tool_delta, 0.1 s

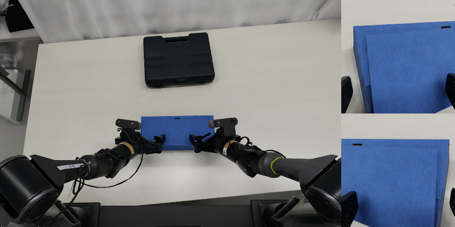R 106 803 262, -43 72 55, 90 34 27, 99. L -88 806 260, 41 72 56, 91 -33 -23, 99. Camera 868, -2 92 39, 100 2 0

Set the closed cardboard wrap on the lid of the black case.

R500499501500500500501 L501503501499500500501
